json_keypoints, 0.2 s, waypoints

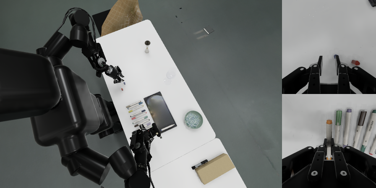R 292 -277 51, 14 1 -99, -2 100 0, 11. L 293 171 74, 40 -19 -90, -43 -90 0, 29. Camera 266 -243 1012, 11 25 -96, 91 -41 0
{"right": {"points": [275.5, -277.4, 169.5, 292.0, -292.1, 50.5, 291.5, -261.2, 50.6]}, "left": {"points": [245.0, 192.9, 181.8, 282.2, 148.2, 73.9, 303.5, 192.8, 74.1]}}

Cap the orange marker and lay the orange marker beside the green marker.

{"right": {"points": [266.7, -286.0, 146.8, 280.9, -298.1, 27.7, 280.9, -274.1, 27.7]}, "left": {"points": [245.2, 193.2, 182.2, 281.9, 147.8, 74.3, 303.8, 193.3, 74.4]}}
